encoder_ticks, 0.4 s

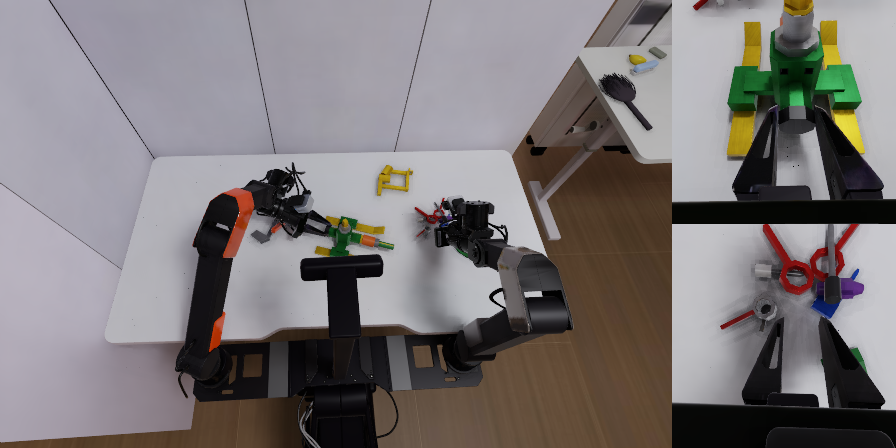R joints 0 86 -33 -7 7 -6, 317 -310 47, 65 11 -75, 16 -99 -1, 28. L joints -24 132 -91 31 -67 75, 331 18 43, -28 -88 -38, -95 31 0, 29. Camera -144 24 921, 49 -3 -87, -5 -100 1
2045,3026,1674,1969,2129,1976,28,1775,3548,1017,2406,1288,2906,29

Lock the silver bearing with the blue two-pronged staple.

1977,3027,1671,1942,2161,1954,27,1775,3548,1017,2406,1288,2906,23
